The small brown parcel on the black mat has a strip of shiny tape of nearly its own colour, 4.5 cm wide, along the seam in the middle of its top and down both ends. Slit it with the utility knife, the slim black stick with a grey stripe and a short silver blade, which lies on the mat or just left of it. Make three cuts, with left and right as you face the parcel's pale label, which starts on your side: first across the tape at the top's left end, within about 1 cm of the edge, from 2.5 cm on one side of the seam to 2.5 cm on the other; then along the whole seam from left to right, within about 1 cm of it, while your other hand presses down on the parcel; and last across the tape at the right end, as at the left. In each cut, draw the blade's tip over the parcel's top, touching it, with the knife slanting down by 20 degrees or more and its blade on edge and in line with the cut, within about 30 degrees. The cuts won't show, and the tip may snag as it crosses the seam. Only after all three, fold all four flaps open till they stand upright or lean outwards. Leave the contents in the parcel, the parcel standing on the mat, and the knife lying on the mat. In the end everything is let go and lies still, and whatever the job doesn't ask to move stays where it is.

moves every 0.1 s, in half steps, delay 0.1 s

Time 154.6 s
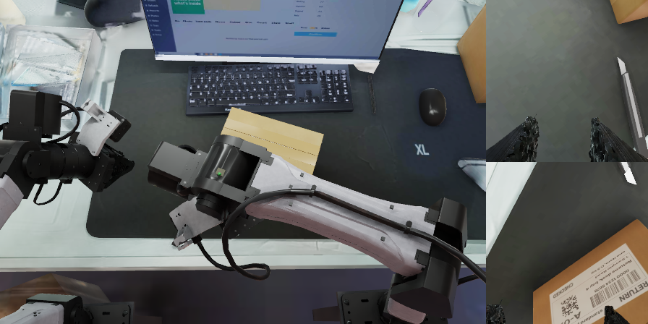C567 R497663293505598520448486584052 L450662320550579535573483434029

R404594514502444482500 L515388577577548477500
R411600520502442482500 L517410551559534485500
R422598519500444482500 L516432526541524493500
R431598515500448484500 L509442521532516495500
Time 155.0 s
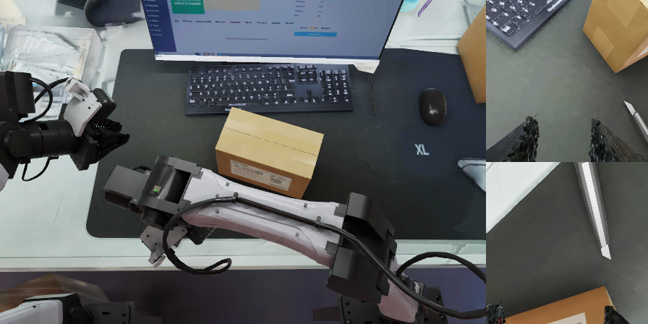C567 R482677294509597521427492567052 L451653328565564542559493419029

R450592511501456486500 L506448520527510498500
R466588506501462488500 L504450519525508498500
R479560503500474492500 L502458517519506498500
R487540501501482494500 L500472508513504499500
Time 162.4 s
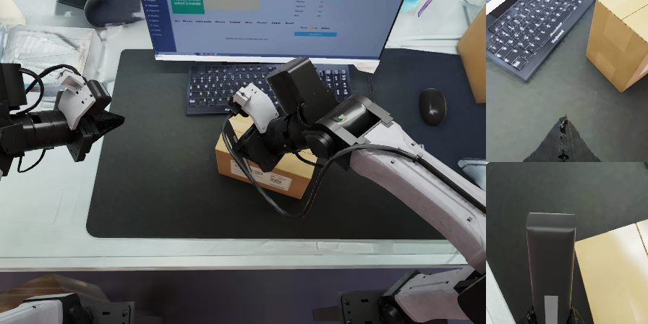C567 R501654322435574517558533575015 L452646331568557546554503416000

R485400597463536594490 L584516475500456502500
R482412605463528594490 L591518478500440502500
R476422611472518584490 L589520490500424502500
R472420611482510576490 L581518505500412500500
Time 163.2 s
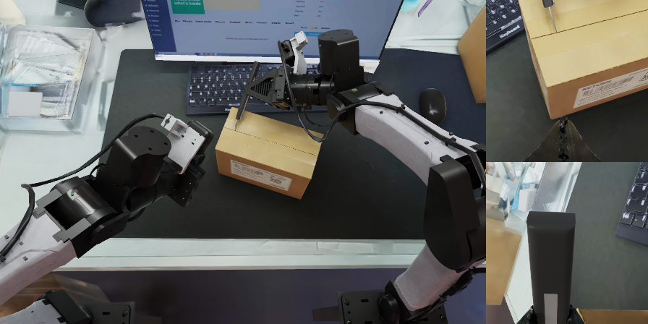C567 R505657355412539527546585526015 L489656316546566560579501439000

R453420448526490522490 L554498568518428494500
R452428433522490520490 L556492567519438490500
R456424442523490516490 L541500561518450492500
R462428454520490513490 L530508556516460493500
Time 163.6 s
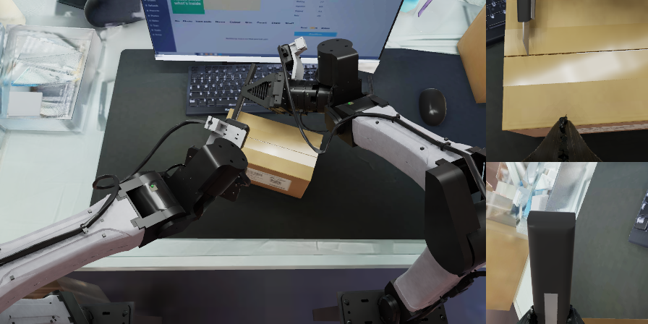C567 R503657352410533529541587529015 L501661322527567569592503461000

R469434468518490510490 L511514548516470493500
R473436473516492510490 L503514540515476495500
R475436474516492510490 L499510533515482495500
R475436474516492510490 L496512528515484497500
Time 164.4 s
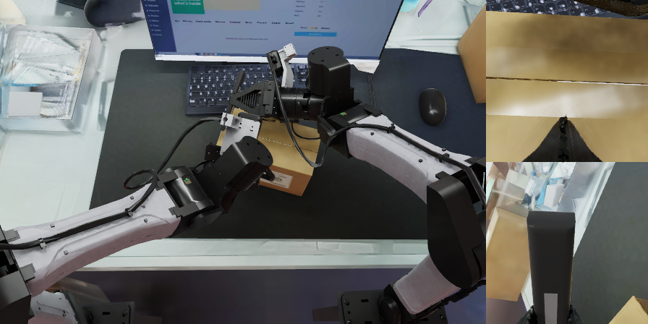C567 R498654347408531526538586533015 L506665328523563574595500470000

R503488503 L481522512507488506500
R503486505 L479522511507488506500
R503484505503498505490 L479522511507488506500
R503482507503498505490 L479522509507488506500
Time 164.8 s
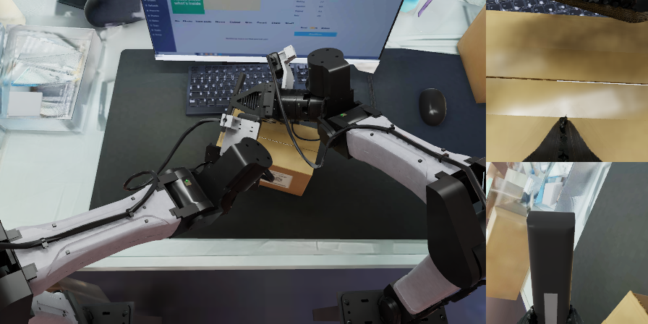C567 R498655346408531525538586532015 L506665328523562575596500470000

R499484504503496505490 L482522508504490507500
R499484504 L483522504502492509500
R501486506 L484520500500494510500
R503488507 L486520497496496509500
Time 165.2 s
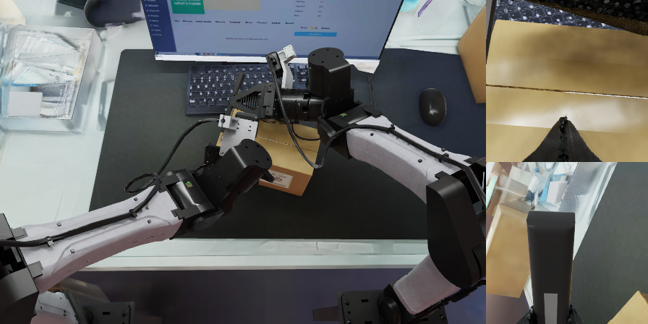C567 R498654346408530524537587533015 L505665330521559578597500474000

R502490509 L487520495496498509500
R501492506 L489520493494500507500
R497492505 L492520492494502507500
R497496503 L492518492494502507500
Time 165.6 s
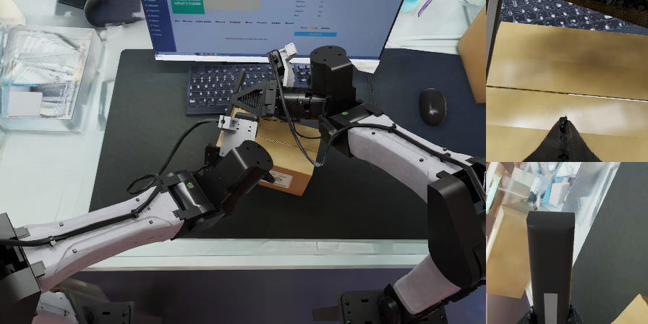C567 R499653346407529524536587534015 L505665330520558579597501476000

L494518492494502507500
L494518492494502507500
R500506500 L494518492494502507500
R500506500 L494516492494502507500
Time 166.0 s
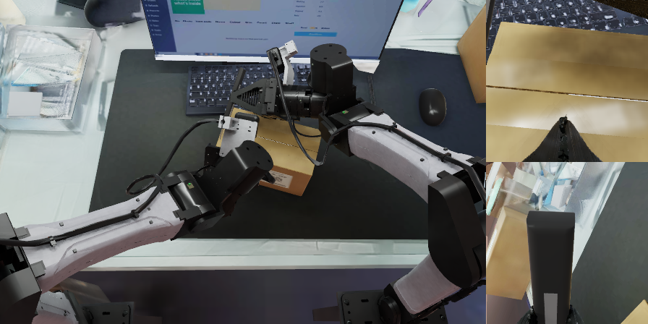C567 R498652347407528524536587535015 L505665330519558579597501476000

R500506500 L494516492494502507500
R500506500 L494516492494502507500
R500506500 L494516492494502507500
R500506500 L494516492494502507500
R500506500 L494516492494502507500
R500506500 L494516492494502507500
R493516503499498498490 L494516492494502507500
R489528504499496498490 L494516492494502507500
R489534504 L494516492494502507500
R493532503 L494516492494502507500
R498524500506496501490 L494516492494502507500
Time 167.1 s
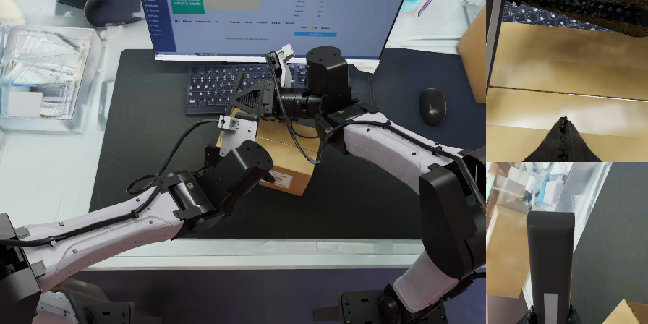C567 R498657348408530523537587532015 L505665330519558579597501476000

R501528496506498501490 L494516492494502507500
R505530495 L494516492494502507500
R510532494 L494516492494502507500
R512532501 L494516492494502507500
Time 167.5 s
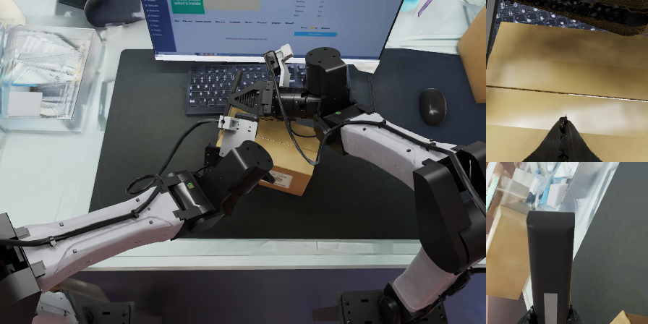C567 R497657349407528523534587535015 L505665330519558579597501476000

R519532508 L494516492494502507500
R522532520 L494516492494502507500
R523532532497500495490 L494516492494502507500
R524532538497502493490 L494516492494502507500
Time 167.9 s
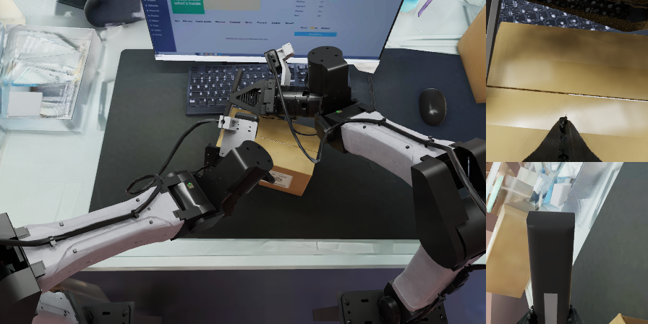C567 R498657350406526521532588536015 L505665330519558579597501476000

R523530540498502491490 L494516492494502507500
R524530538498502491490 L494516492494502507500
R523530540498502491490 L494516492494502507500
R524532538496502491490 L494516492494502507500
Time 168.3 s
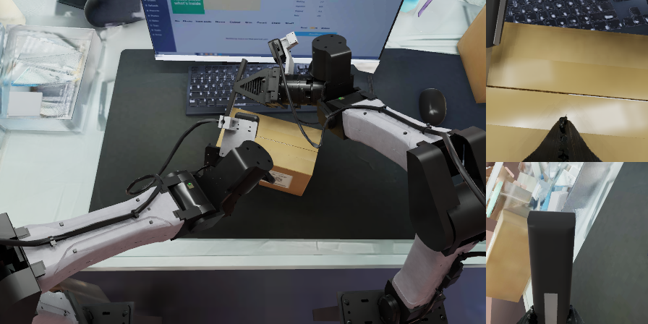C567 R500657356406525521532587537015 L505665330519558579597501476000

R525530541496504491490 L494516492494502507500
R522528538496504493490 L494516492495502505500
R516524537496502493490 L494516492494502507500
R511524523496502493490 L494516492494502507500
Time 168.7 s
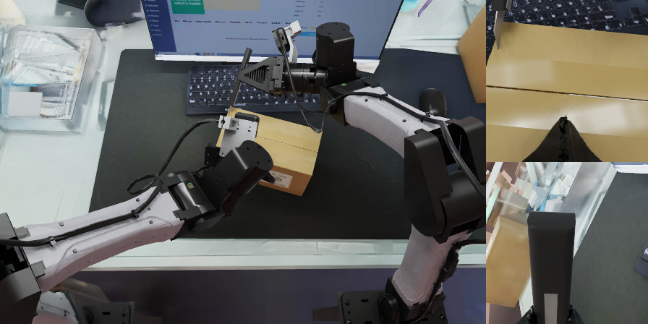C567 R502657363406525522532587537015 L505665330519558579597501476000

R510524511496502493490 L494516492495502505500
R508524500496502493490 L494516492495502505500
R508524500496502493490 L494516492494502507500
R508524500496502493490 L494516492494502507500
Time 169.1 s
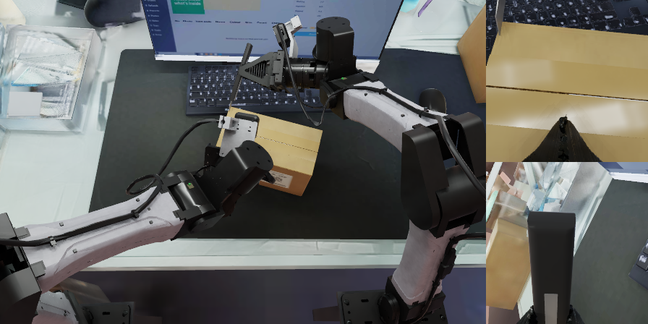C567 R502657365406526522533587537015 L505665330519558579597501476000

R508524500496502493490 L494516492495502505500
R508524500495502495490 L494516492494502507500
R508524500497502495490 L494516492495502505500
R508524500497502495490 L494516492494502507500
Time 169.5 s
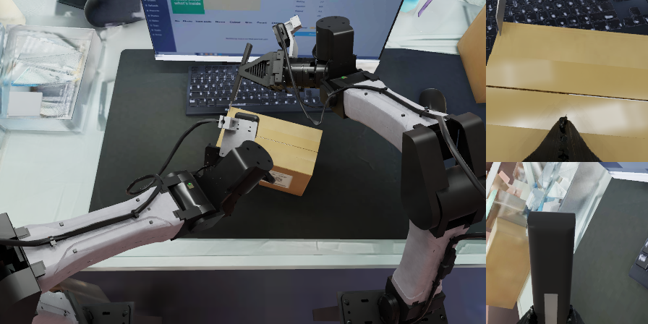C567 R502657365406526522533587537015 L505665330519558579597501476000

R506522499497502495490 L494516492494502507500
R507522497495500495490 L494516492495502505500
R507522497 L494516492495502505500
R506520499 L494516492495502505500
R506520499 L494516492494502507500
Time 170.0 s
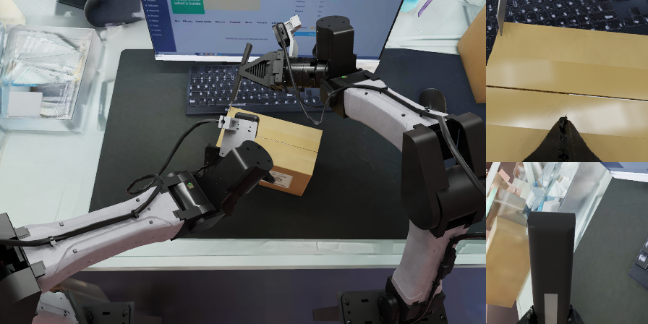C567 R502657365406526521533587538015 L505665330519558579597501476000

R504520499 L494516492494502507500
R504520499 L494516492494502507500
R504520499 L494516492494502507500
R504520499 L494516492495502505500
R504520499495502497490 L494516492495502505500
R504520499495502497490 L494516492494502507500
R504520499495502497490 L494516492494502507500
R502472500502502500490 L494516492495502505500
R500424500510500502490 L494516492495502505500
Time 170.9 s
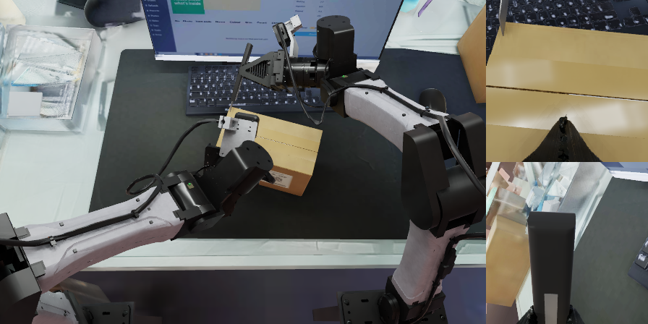C567 R503657365406527521533586538015 L505665330519558579597501476000

R502406499510500502490 L497478497500500500500
R501388496511500505490 L500438502506500493500
R497374493515502508490 L500424500503500495500
R494362490518506510490 L498410500504500493500
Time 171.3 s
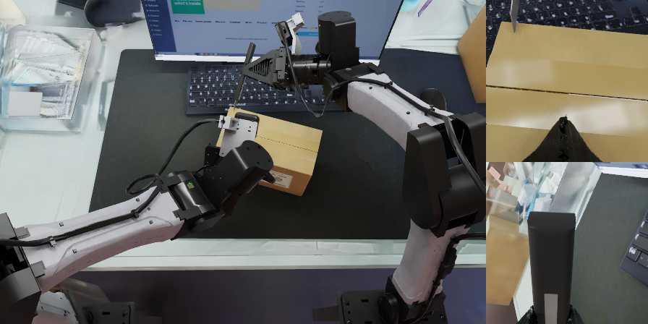C567 R505657366408532521538587533015 L505665330519559579597502476000

R498356481523520514490 L499396504506508491500
R502354474527534517490 L501382506512514484500
R514362458526558521490 L499380512517536479500
R519368455527576525490 L500380516522554476500
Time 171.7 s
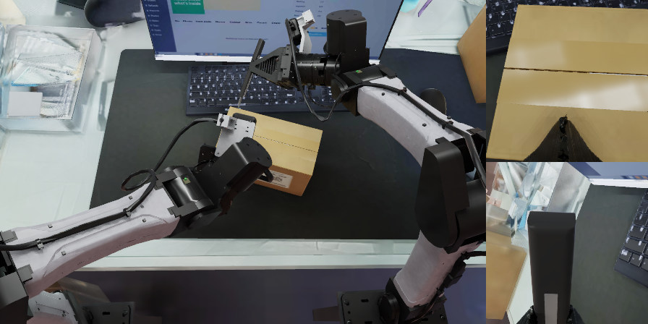C567 R509653364412535533545584529015 L501666328516565574596508473000

R517366453530590530490 L502380517527576473500
R520356459535600535490 L516372518532592470500
R523352462538608540490 L529374517534606469500
R532354462539614544490 L534378512536614471500
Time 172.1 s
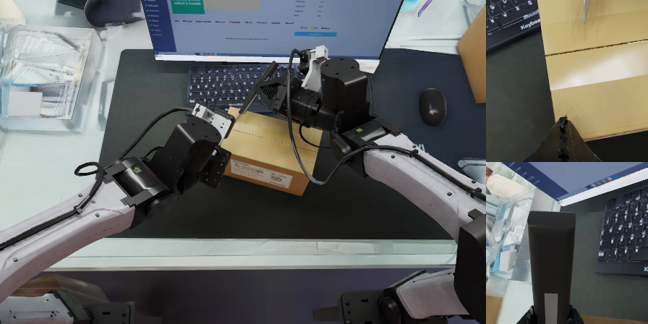C567 R511652352433538564559580514015 L492666329534570562585505448000

R532368462535618543490 L544384512538620470500
R534382461533620545490 L551390510538622468500
R534398461532614547490 L558400514538624470500
R534410459530608548490 L560408516538624468500
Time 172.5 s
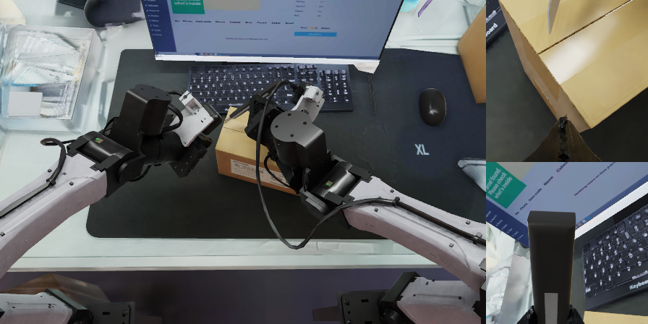C567 R510648342471531590564576495015 L490667329561570536553497415000

R524432467528586548490 L555414511538622468500
R516450467526566547490 L546422507536620467500
R514484466521548540490 L537434492528588470500
R506510466517536533490 L528450476519558472500
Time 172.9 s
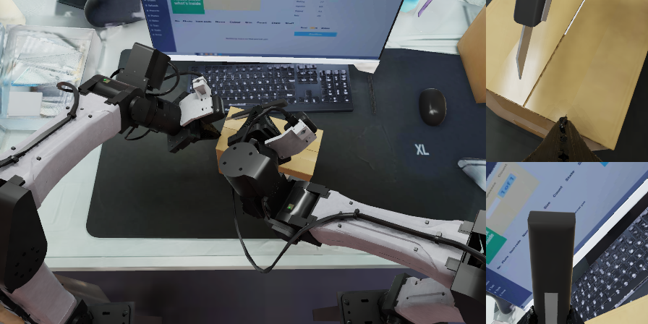C567 R512648337505523597560577479015 L494667332576565500505495400000

R500496475517524533490 L521450470518534475500
R498478481516516535490 L525446483518524477500
R497462487516510537490 L528446494517518479500
R495462488515506534490 L529446501517514479500
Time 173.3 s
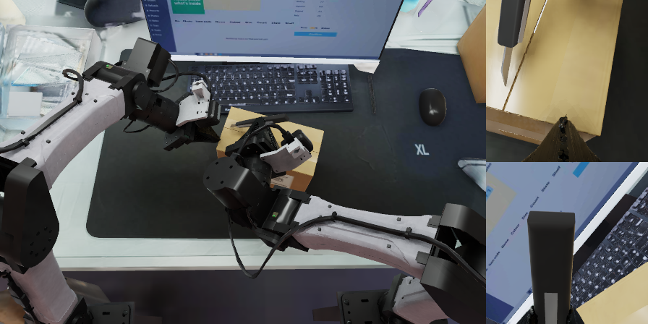C567 R513653334515521597558577474015 L493667329577563489490495401000

R490464489515504534490 L530446503517512479500
R490464489513504534490 L530446505517510479500
R490464491513504532490 L527448508517510481500
R493466494512502529490 L522452511516506483500
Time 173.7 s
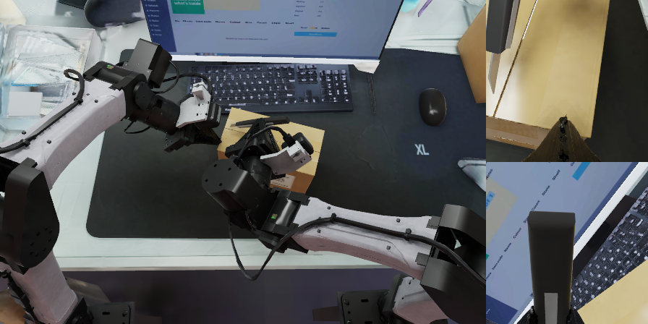C567 R513652333516519597555580475015 L494666328578561487487495401000

R496468499509502525490 L515460514515504487500
R498474500506500518490 L505474515512500493500
R500480500504500511490 L501480515511498496500
R498486500 L499484514509498498500
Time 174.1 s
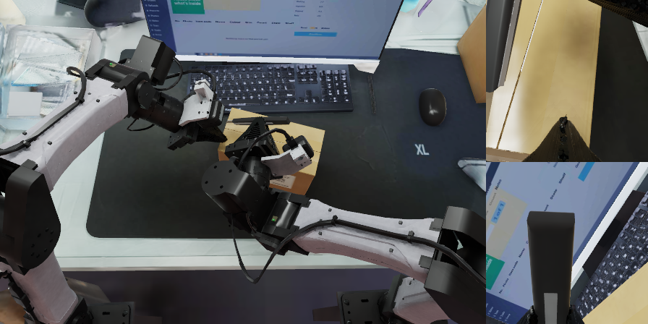C567 R513650333515517597546586477015 L497662327581557486484499401000

R498494501 L498488510507498497500
L496490507
L495492503
L498494500
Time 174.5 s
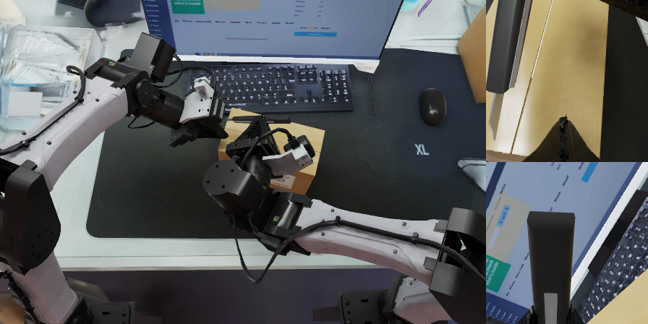C567 R513649333515517597545587478015 L497661329582556488484502401000

L496494499
hold
hold
L498504500
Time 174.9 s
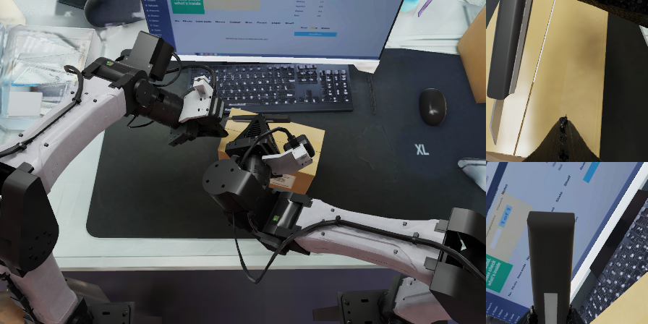C567 R513648333515517597544587478015 L497660329582556488484503401000

L498504500
L498504500
L498504500
L498504500
L498504500
L498504500
R500508498 L502516499
R503514497 L505528497500498502500
R502522499 L505540497
R502528499 L505552497
R502534499 L504548499
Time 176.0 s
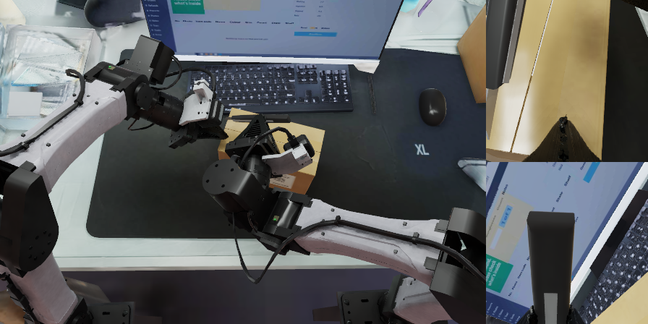C567 R513648333515517597544587478015 L497663328582556489484504401000

R503540497 L504546501
R505542497497498493490 L504540501
R505540497497498493490 L504532501495498503500
R503538497497498493490 L503532497493498504500
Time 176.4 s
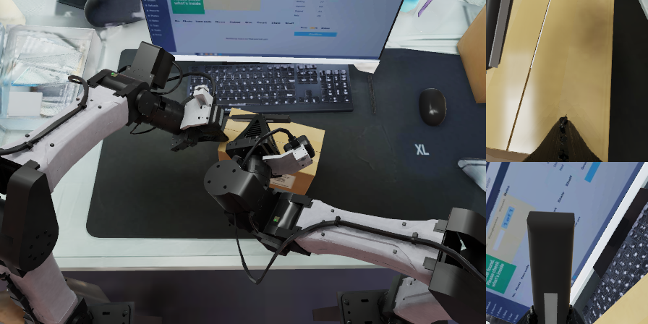C567 R513648333515516598542588479015 L497665329583555490484506402000

R502536499497498493490 L503532497492498506500
R502538499496498491490 L501532494492498506500
R502538499496498491490 L501532494490498506500
R500534498496500491490 L499532496492498506500
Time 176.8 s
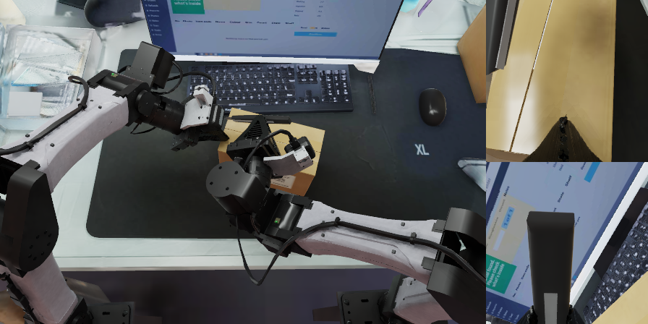C567 R513649333514515598542588480015 L497665329583555490484507402000

R498522500497500495490 L497532497492498506500
R498510500 L497530497492498506500
L497530497492498508500
L497530497494498509500
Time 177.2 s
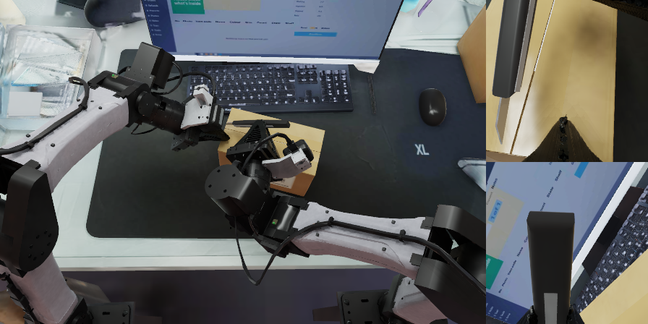C567 R513653333515516598545587479015 L498665329584554490485507401000

L495530497494498509500
L497528497494498507500
L497528497494498507500
L497528497496498507500
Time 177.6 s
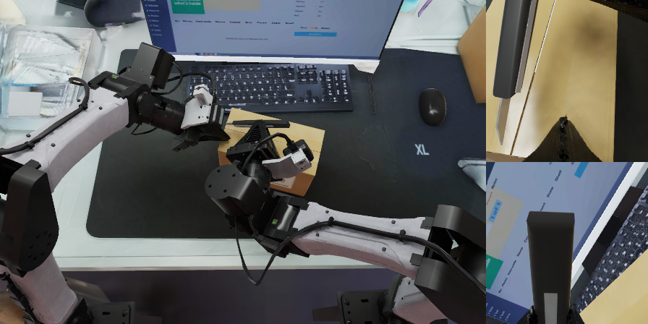C567 R513653333515516598545587479015 L498665329584553490485506401000

L497526497496500509500
L495528497496500509500
L495526497496498509500
L495526497496498509500
L495528497496500509500
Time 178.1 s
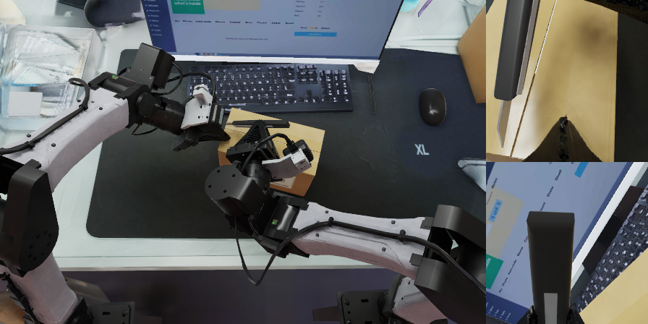C567 R513653333515516598545587479015 L498665329585552490485506401000

L495528497496500509500
L495528497496500509500
R502510500 L495528497496500509500
R502520500 L495530497496500509500
R502530500 L495530497496500509500
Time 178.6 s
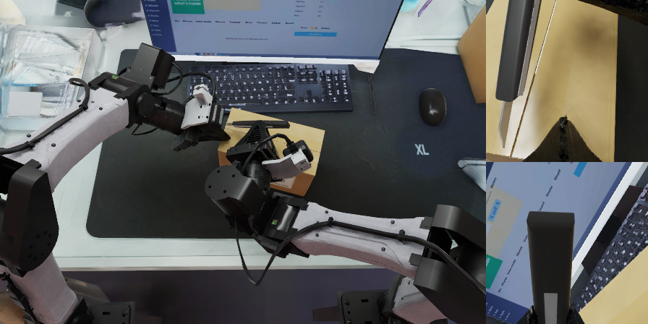C567 R513654333515517597545586478015 L498665329585552490485506401000

R500532502 L495530497496500509500
R500524500 L495530497496500509500
R500526500 L495530497496500509500
R507524497497498493490 L495530497496500509500
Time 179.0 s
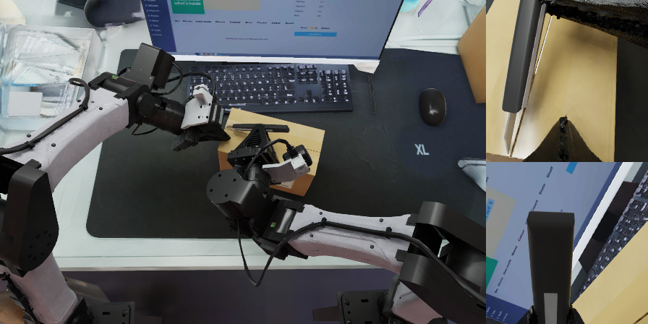C567 R513657333515516598542588480015 L498665329585552490485506401000

R514522495496498491490 L495530497496500509500
R529516490495498488490 L495530497496500509500
R542512489495498486490 L495530497496498509500
R559510483493498484490 L495530497496500509500
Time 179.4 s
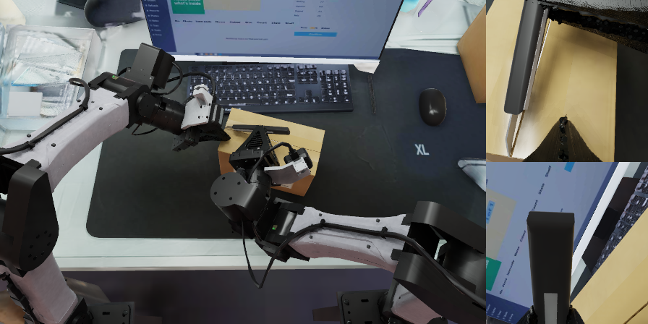C567 R514658332514515598538591481015 L498665329585552490485506401000

R568508481494500482490 L495530497496500509500
R572508482492500480490 L495530497495498511500
R575508485492500480490 L495530497495498511500
R579508486492500482490 L495530497495498511500
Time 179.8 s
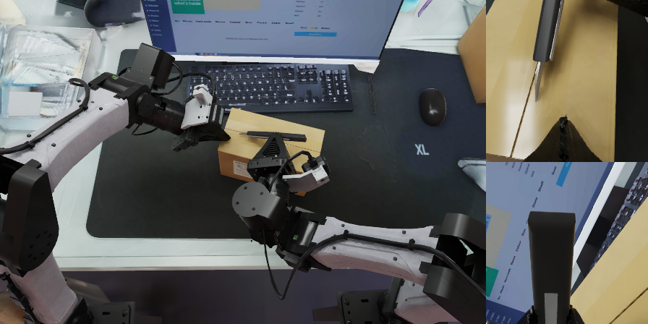C567 R522658329513514598537591482015 L498665329585552490485506401000

R579508486494500482490 L495530497495498511500
R577508485494500482490 L495530497495500511500
R575508485494498482490 L495530497495500511500
R575508485494498482490 L495530497495500511500
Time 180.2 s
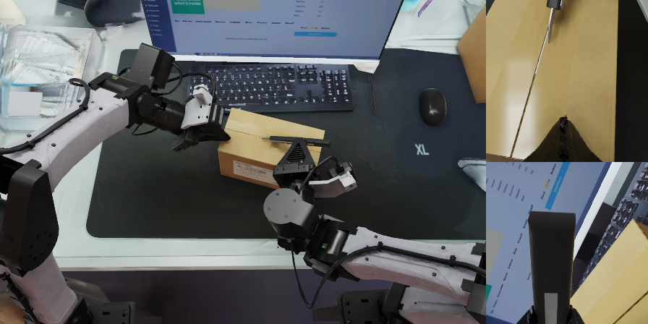C567 R533658326513515598538591481015 L498665329585552490485506401000

R575508485494498482490 L495530497495500511500
R574508484492498482490 L495530497495498511500
R572508484492498482490 L495530497495498511500
R570510482492498482490 L495530497495500511500
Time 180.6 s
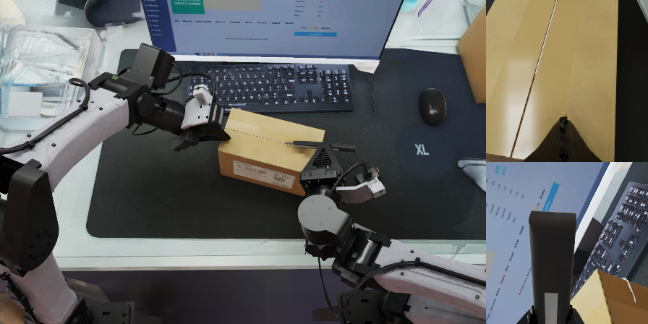C567 R545658323514515598538590481015 L498665329585552490485506401000

R568510481493498484490 L495530497495500511500
R568510483493498484490 L495530497495500511500
R565510485493498484490 L495530497495500511500
R557510485493496484490 L495530497495500511500
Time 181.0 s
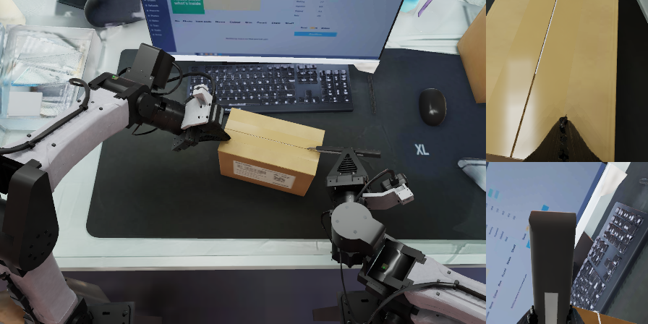C567 R556657320515514598539590481015 L498665329585552490485506401000

R549510485493494484490 L495530497495500511500
R529510490493494486490 L495530497495498511500
R514510495493494486490 L495530497495500511500
R500504500494494490490 L495530497495500511500
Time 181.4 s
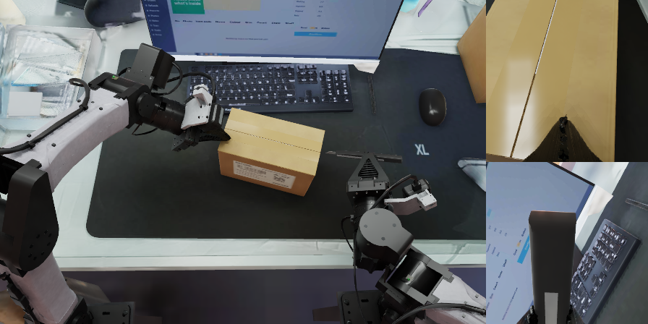C567 R563658318516515598541589480015 L498665329585552490485506401000

R500502502496494493490 L495530497495500511500
R500496502499496496490 L495530497495500511500
R501492502 L495530497495498511500
R500490500 L495530497495500511500
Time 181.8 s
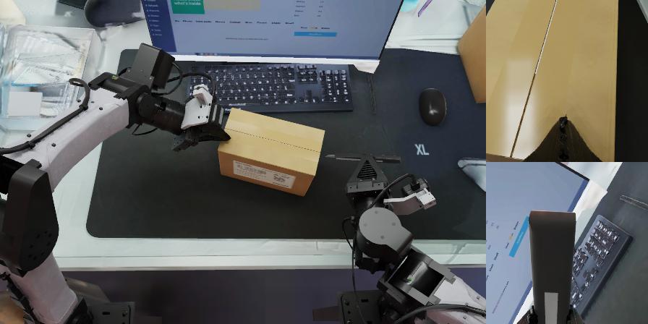C567 R563660318514517597544587478015 L498665329585552490485506401000

R500492500 L495530497495500511500
R500492500 L495530497495500511500
R500492500 L495530497495500511500
R500492500 L495530497495500511500
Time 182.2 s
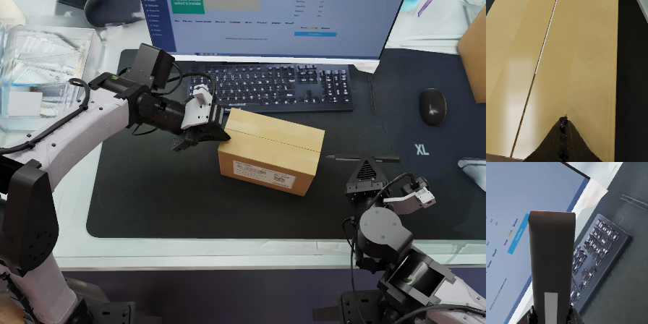C567 R563660318514517598546586478015 L498665329585552490485506401000

R502494500 L495530497495500511500
R500494502 L495530497495500511500
R500496502 L495530497495500511500
R500496502 L495530497495500511500
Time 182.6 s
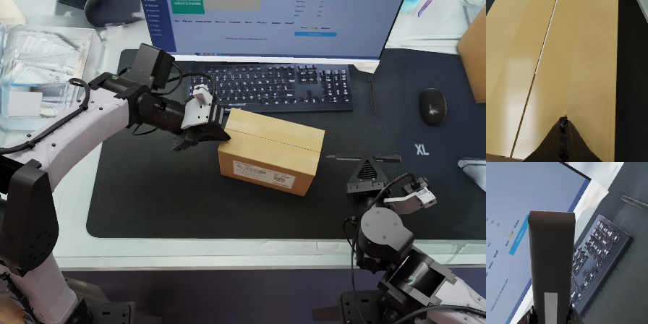C567 R563659318514517598546586478015 L498665329585552490485506401000

R500496502 L495530497495498511500
R504458501507500506490 L498492501503500507500
R506422499512500511490 L501454504508500502500
R508402502511496507490 L506438501507498504500
R507406504504492499490 L509422498507496504500
R499442514486478480490 L529418492508488500500
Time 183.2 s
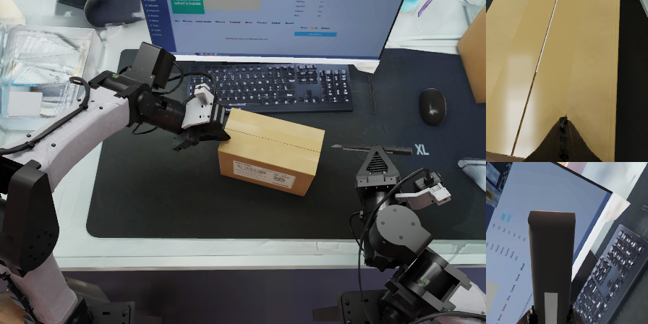C567 R565647318513511598540590484015 L498665329583555491486505401000

R486466523475464467490 L548410487509480496500
R470482530466448459490 L575406479512470493500
R453492534463434454490 L590404482513462489500
R436502536461422456490 L598404492515454487500
